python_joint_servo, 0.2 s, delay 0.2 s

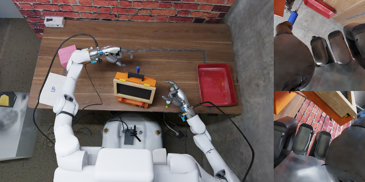R joints -97 -54 0 -110 37 35 2, 396 -189 227, 23 96 17, -95 18 26, 94, tips -33 -105 249, -34 -216 249, -3 -137 150, 18 -140 143, 34 -152 127. L joints 10 27 37 -45 -23 -44 -50, 559 31 268, -51 -76 -40, 83 -55 -1, 52, tips -50 136 240, -51 198 239, -19 146 142, 0 150 132, 19 159 122. Camera 29 -29 1306, 32 0 -95, 3 -100 1
right.servo_j([-1.694, -0.946, -0.002, -1.913, 0.644, 0.616, 0.042])
right.gripper.move(0.094)
right.move_thumb(-0.033, -0.105, 0.249)
right.move_index(-0.034, -0.216, 0.249)
right.move_middle(-0.003, -0.137, 0.150)
right.move_ring(0.018, -0.140, 0.143)
right.move_little(0.034, -0.152, 0.127)
left.servo_j([0.166, 0.469, 0.643, -0.779, -0.405, -0.760, -0.881])
left.gripper.move(0.052)
left.move_thumb(-0.050, 0.136, 0.240)
left.move_index(-0.051, 0.198, 0.239)
left.move_middle(-0.019, 0.146, 0.142)
left.move_ring(0.000, 0.150, 0.132)
left.move_little(0.019, 0.159, 0.122)

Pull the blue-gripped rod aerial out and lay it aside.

left.servo_j([0.098, 0.424, 0.660, -0.715, -0.401, -0.802, -0.955])
left.gripper.move(0.055)
